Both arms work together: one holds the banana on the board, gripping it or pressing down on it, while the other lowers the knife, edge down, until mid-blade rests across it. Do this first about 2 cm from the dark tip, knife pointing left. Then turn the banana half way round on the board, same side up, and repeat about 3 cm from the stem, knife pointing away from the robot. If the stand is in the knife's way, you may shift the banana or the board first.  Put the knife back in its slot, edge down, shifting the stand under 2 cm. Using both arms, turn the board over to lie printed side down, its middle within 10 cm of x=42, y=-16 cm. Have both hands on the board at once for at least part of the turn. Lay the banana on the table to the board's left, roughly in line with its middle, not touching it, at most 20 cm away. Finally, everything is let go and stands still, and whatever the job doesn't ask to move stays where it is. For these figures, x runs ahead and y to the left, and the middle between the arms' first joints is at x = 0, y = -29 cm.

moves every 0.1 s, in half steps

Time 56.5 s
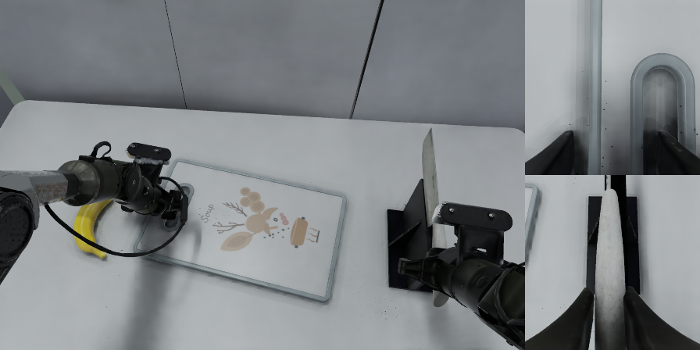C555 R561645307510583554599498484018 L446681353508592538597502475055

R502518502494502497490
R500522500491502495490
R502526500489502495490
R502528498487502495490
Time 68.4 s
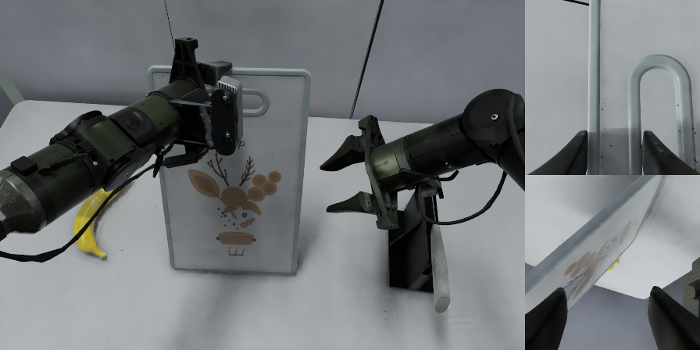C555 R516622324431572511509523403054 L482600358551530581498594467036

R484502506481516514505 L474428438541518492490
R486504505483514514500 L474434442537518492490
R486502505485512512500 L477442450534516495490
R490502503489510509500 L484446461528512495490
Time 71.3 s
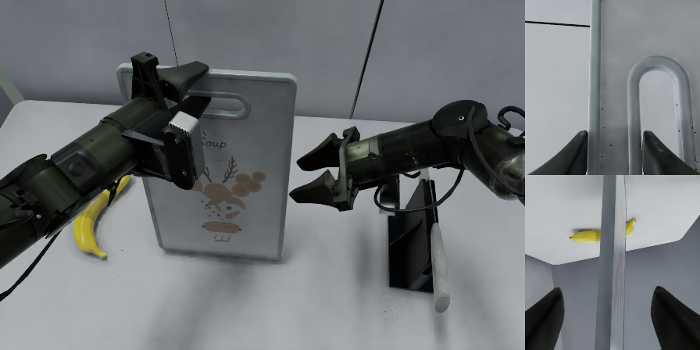C555 R505624332417555507480482404057 L477591348559511580498599488036

R443514514492496503493
R435516516490496503493
R443512516492498503488
R457508508496498502491
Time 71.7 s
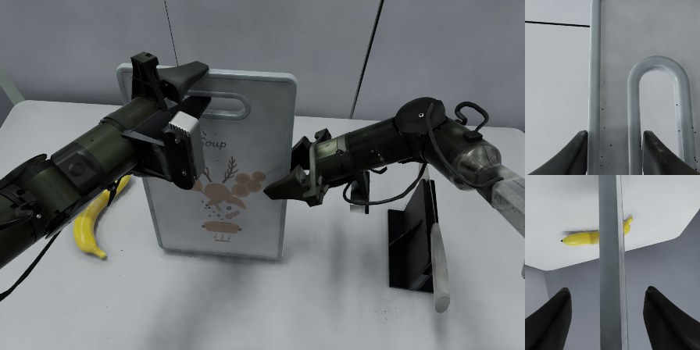C555 R496628334416555502482476405045 L477591348559511580498599488036

R476500502500498502460
R486496503502498502460
R492494503502500500473
R495496507502502500490
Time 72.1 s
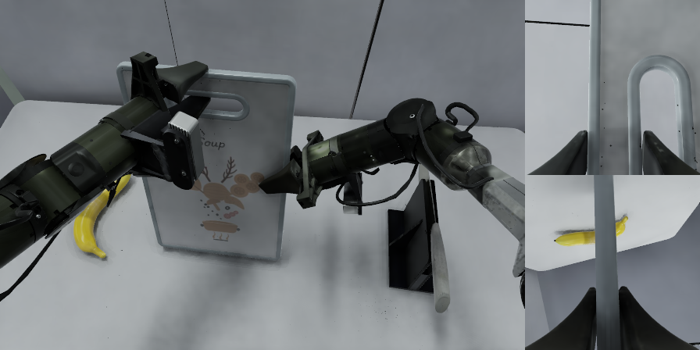C555 R494628333416554500484476404011 L477591348559511580498599488036

R497496508502502500490
R497496508502502500490
R492488503516500496490 L491492473514498497490
R488482499530498495490 L483482445528496495490
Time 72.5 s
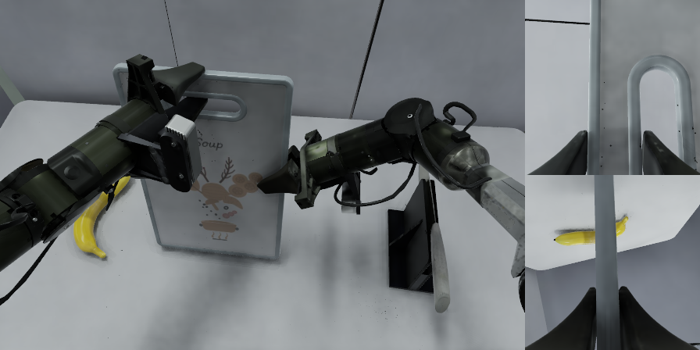C555 R493628333416555501485479403011 L475591347558508581499600491036

R487482495541496492490 L479484426540494494490
R490484497547496491490 L482490419545494491490
R492492499544496494490 L487502425543494492490
R492498501540496494490 L489508433538494494490
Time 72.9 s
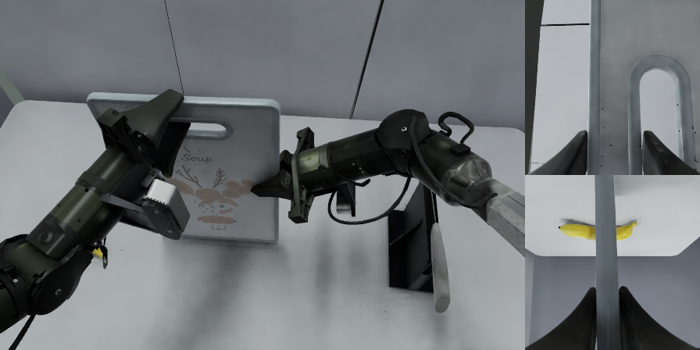C555 R491628330419558510490502401011 L471589335554487583503599514036

R494496503528498497490 L497506452528498497490
R496492504520502500490 L501500468520500498490
R501490506510504501490 L506496481512504501521
R501488508506504503491 L511494487508504501521
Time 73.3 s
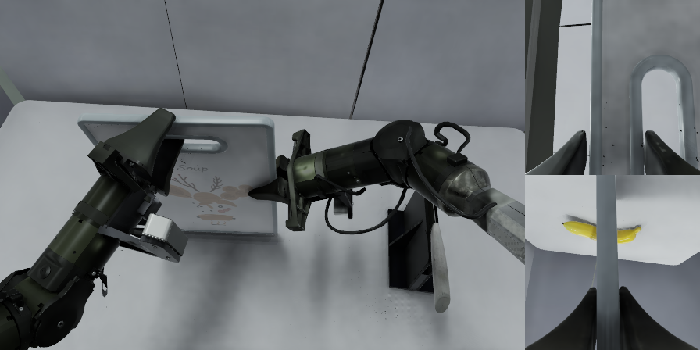C555 R490629329419558513492512401011 L470590330553479582504597522038

R501488508504504504491 L511494491506504501517
R501486506 L514506495500504504500
R501486506 L514508495501504506500
R500486504 L514508495501504506500
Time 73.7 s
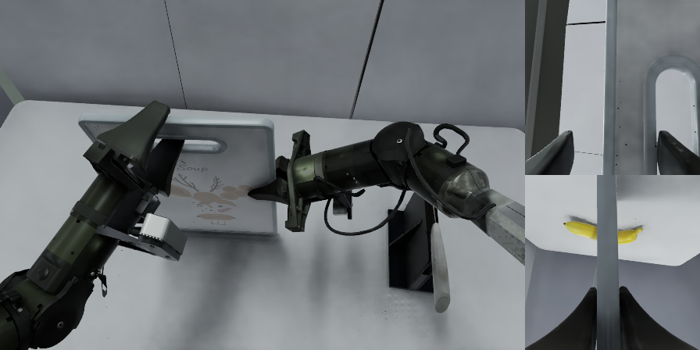C555 R490629330419558514492512401011 L469588330552476582507597524056

R500486504 L512508495501504506500
R500488504 L508512479501504506500
R500490502 L504518463
R500492502 L499524452
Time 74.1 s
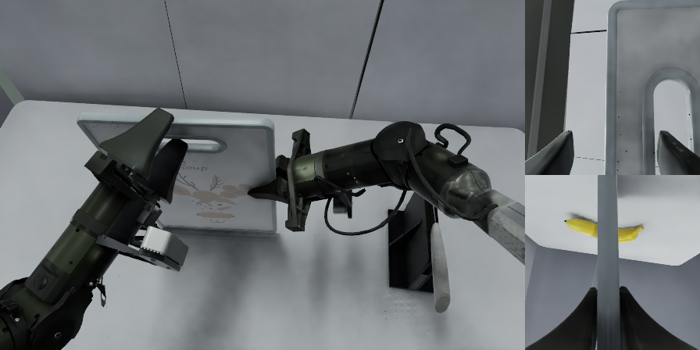C555 R490629329419557514492514401011 L471588327554475580506596526056

R500494504 L493526450
R500492500 L488540465490496505500
R498492496 L490558479485496510500
R498492496 L483530496485494508500
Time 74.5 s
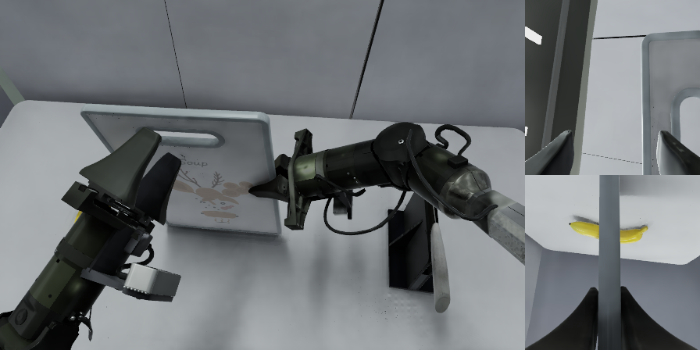C555 R490629331420557516489512401010 L470584317554467578511594532056

R498494498 L479498506484494504500
R498494498 L477476514484496502500
R500494498 L487498515482498504500
R498494498504498500491 L487500511482500506500
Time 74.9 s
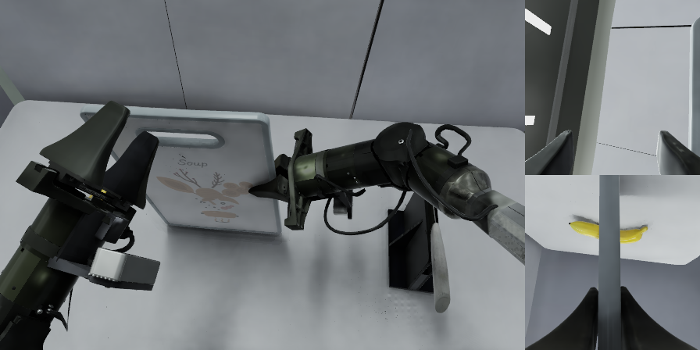C555 R490629330420557516489513401010 L465573316550463578516593533056

R498494500506498497491 L484492506484500504500
R498494500508498497491 L478476504484500502500
R498494500508498497491 L489496507484500504500
R498492504514498497491 L488500503484502506500
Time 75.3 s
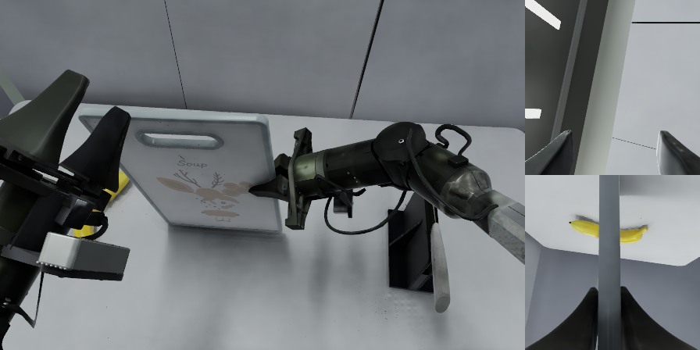C555 R490629331420557516490514401010 L461563314548460578520592535056

R499490506520498494491 L486496497484502506500
R499490506523496494491 L481482490484502504500
R498492502518498494491 L492500497484502506500
R494500505523496490491 L503526508483502510500
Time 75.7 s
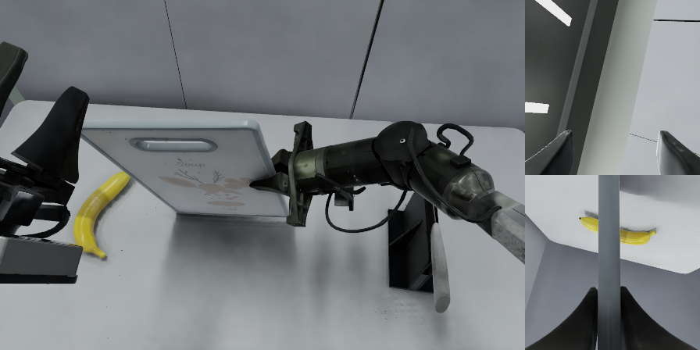C555 R490628332420557521492524403010 L456553310547456577525590536056

R491504507531494485491 L510542515483502510500
R487510509540492480491 L516552521481502512500
R487514513544494478491 L518550520483502512500
R483516514544494474491 L518548518485502514500
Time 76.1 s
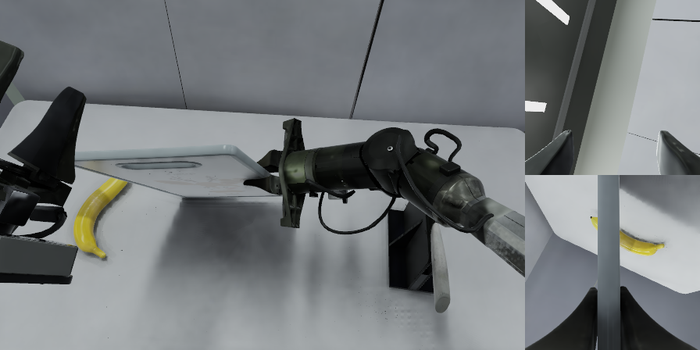C555 R488629333424558529500544410010 L455554310547458578525591534056

R479518514541496472491 L516544517487502511500
R473520509541496470491 L514536515489502509500
R466522503541498468491 L509524509492502505500
R462526498541500470491 L505510506
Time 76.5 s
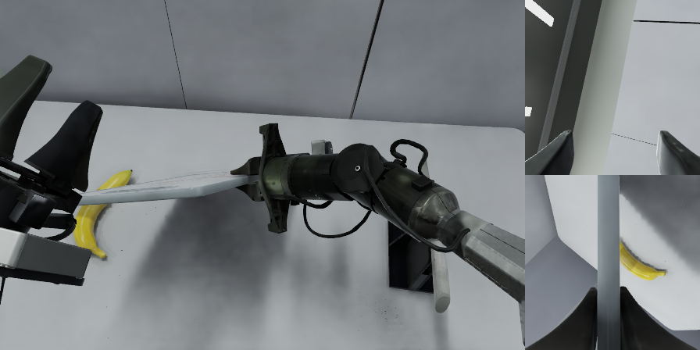C555 R484631334431561538511560421010 L457558312549464579521593529056

R461530494541504470491
R465540495542504476491
R468546497544504480491
R481558508549502483491
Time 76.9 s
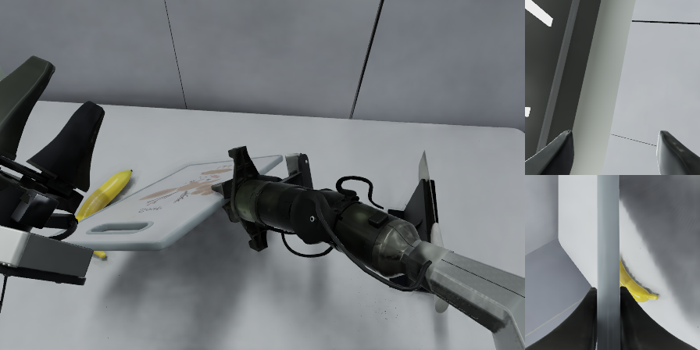C555 R476638331439561551522575438010 L457559312549464579521593529056

R491564513549498485491
R506566521547492489491
R515560525542488496491
R514552523534488499491
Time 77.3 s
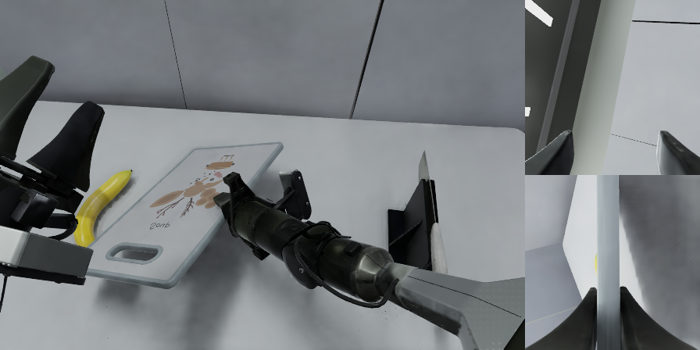C555 R478649334441552562532585459010 L457559312549464579521593529056

R514540519526490501491
R512532515520490502491
R509526511517492504491
R507522507513492505491
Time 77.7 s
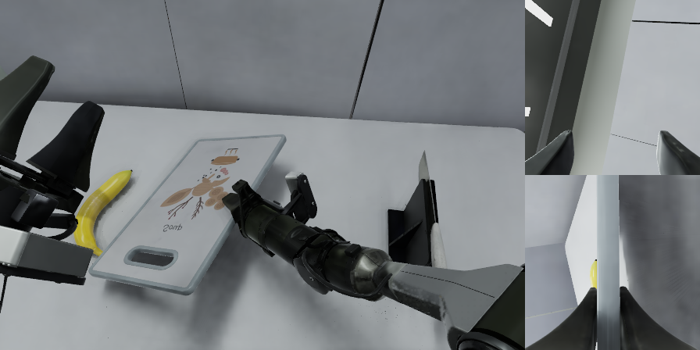C555 R480654337440547565535588468010 L457559312549464579521593529056

R504518504511492505491
R504518502511492505491
R504518502511492505491
R504518502511492505491
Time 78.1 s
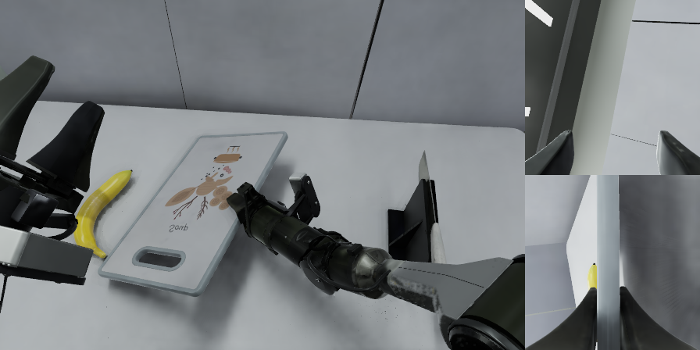C555 R482657339439544566536590474010 L457559312549464579521593529056

R500514498508492503491
R497508494506494503491
R495506492505494506491
R495506490503494506491
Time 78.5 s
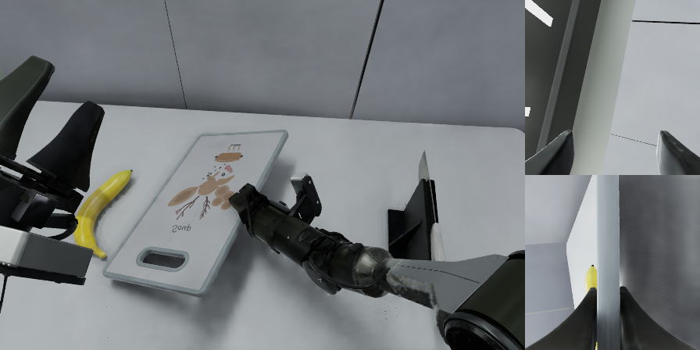C555 R483658339438543566537590476010 L457559312549464579521593529056

R495504490503496506491
R495504490503496506491
R493502491501496506491
R493500493
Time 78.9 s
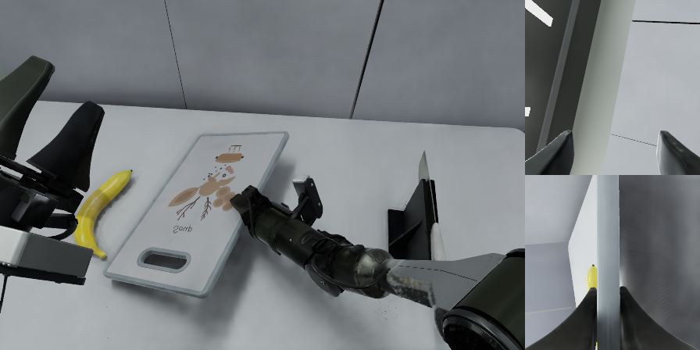C555 R483658339437541566535591476010 L457559312549464579521593529056

R493498495
R493498495
R494498497
R496498496
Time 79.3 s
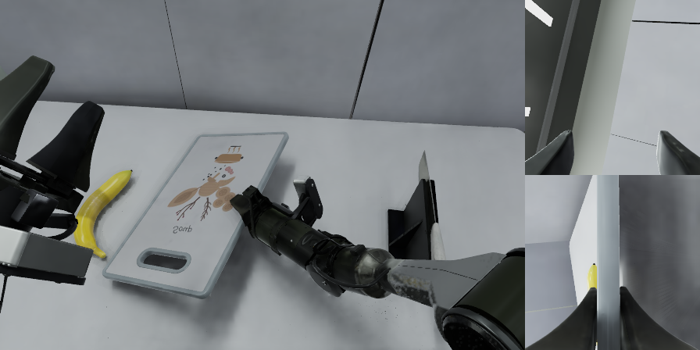C555 R483659339436541565534591476010 L457559312549464579521593529056

R496498496
R496498496
R496498498
R496498498
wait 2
R513524511514494495491
R526548520525490491491
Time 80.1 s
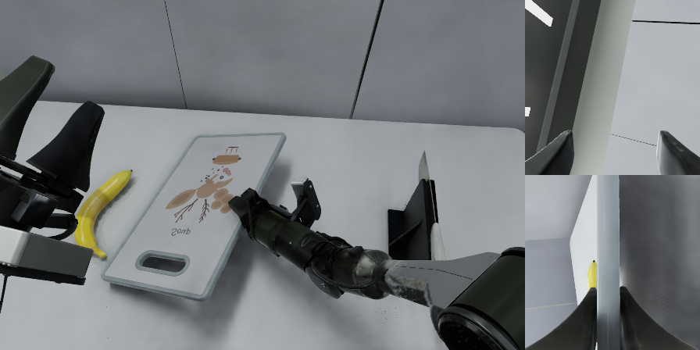C555 R482659339435540565534591478010 L457559312549464579521593529056

R530550521525490489491
R530546523514496481514
R528544523503500470511
R526552516498500456518
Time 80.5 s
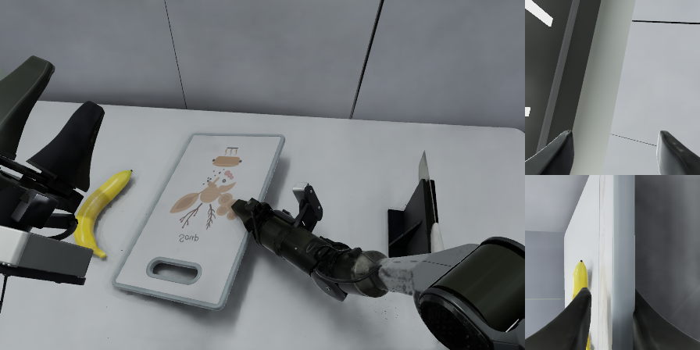C555 R484667340434539564542590488024 L457559312549464579521593529056

R523556510497500452510
R520556502495502450517
R516552496495500452513
R514540495496500462515
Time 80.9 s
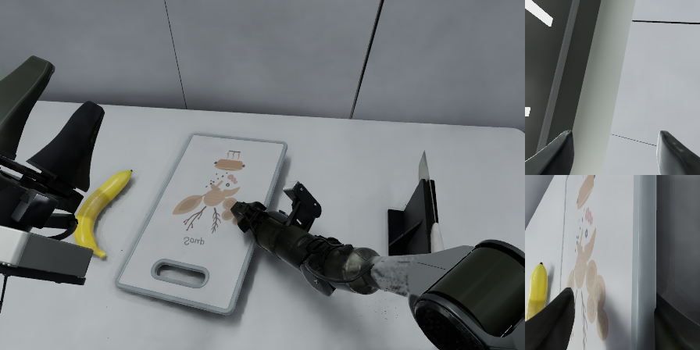C555 R486672341445553564560579485045 L457559312549464579521593529056

R512530495497498472510
R524520484498498482507
R537516472499496486500
R552512461499496488500
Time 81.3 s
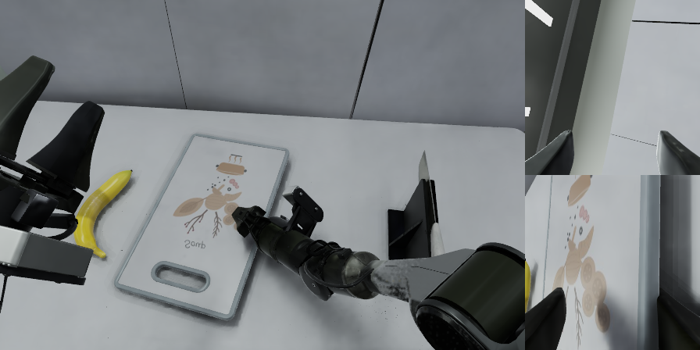C555 R489674338448557563564575484055 L457559312549464579521593529056

R560508458501498490500
R562494458501498490500
R563482462501498492500
R555466466499498490500
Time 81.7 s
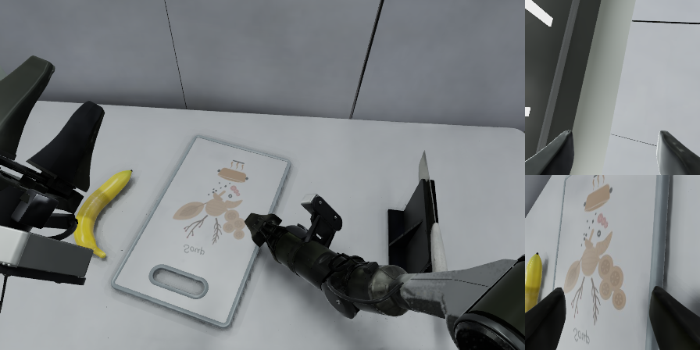C555 R495667332446554565562577487055 L457559312549464579521593529056

R553464469495498486500
R544462476490498485500
R536468480488498483500
R532500483488500483500
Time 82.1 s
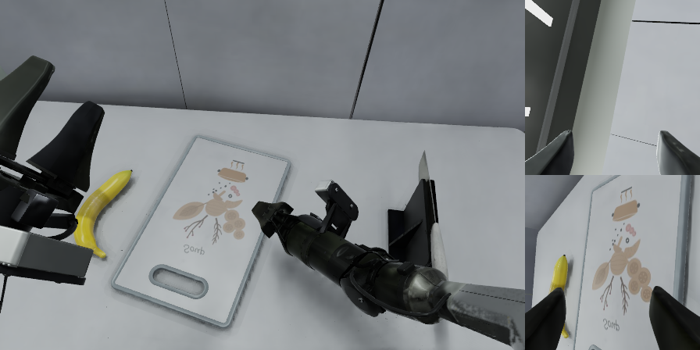C555 R498655330445552566561578489055 L457559312549464579521593529056

R529526487488500483500
R525540491488500483500
R525544491488500483500
R525542491490500483500
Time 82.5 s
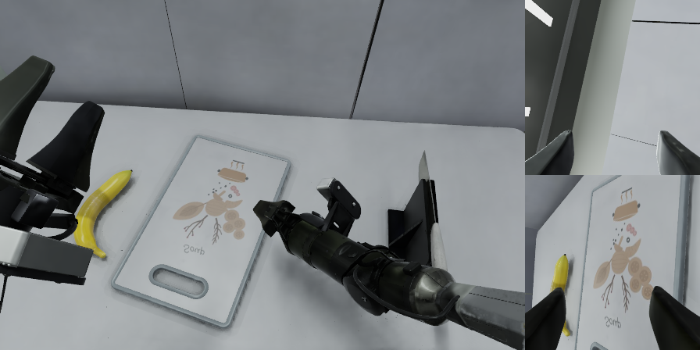C555 R498653329446553565562578488055 L457559312549464579521593529056

R523540492490500485500
R521536494493500487500
R516528494493500491500
R510520495495500492500
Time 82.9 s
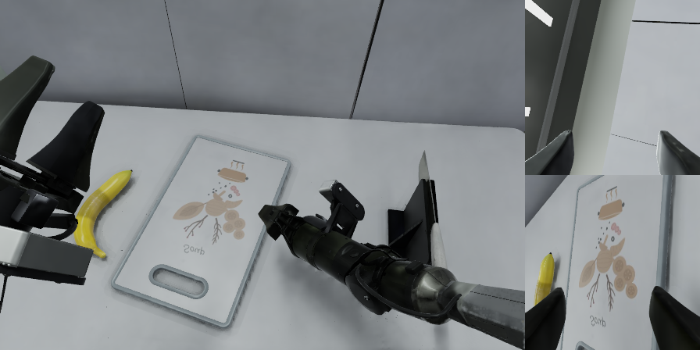C555 R501656329449558564566574486055 L457559312549464579521593529056

R506514495
R502508498
hold
hold
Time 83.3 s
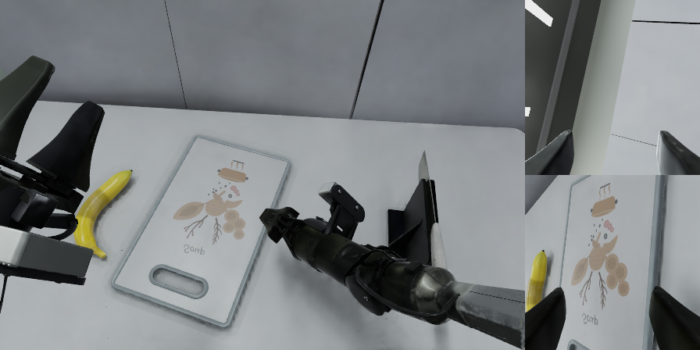C555 R502657328449559563567573486055 L457559312549464579521593529056

hold
hold
hold
hold
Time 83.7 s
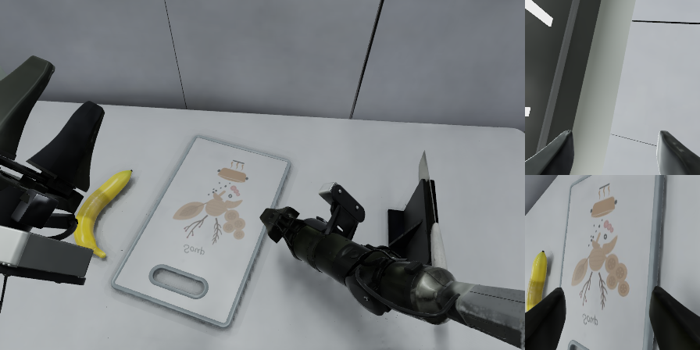C555 R502657328450559563567573486055 L457559312549464579521593529056

hold
hold
hold
hold
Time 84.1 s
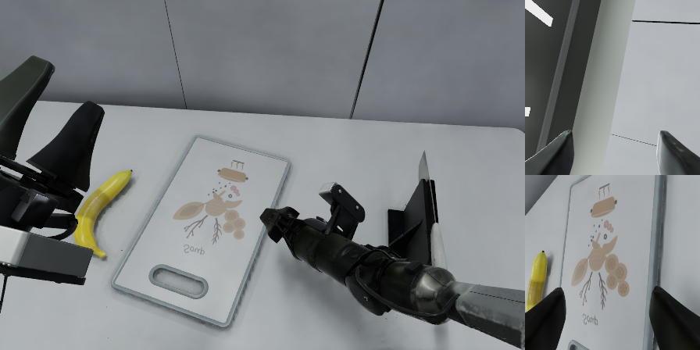C555 R502657328450559563567573486055 L457559312549464579521593529056

hold
hold
hold
hold
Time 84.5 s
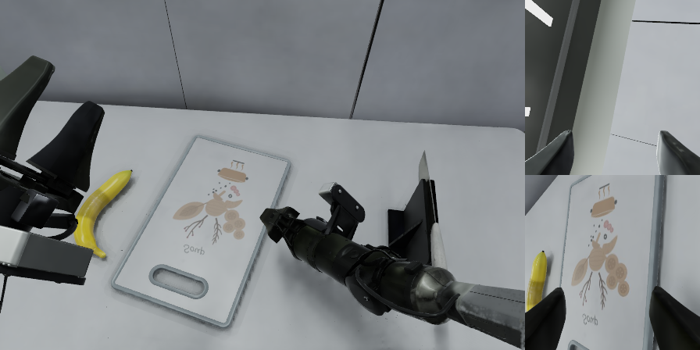C555 R502657328450559563567573486055 L457559312549464579521593529056

done
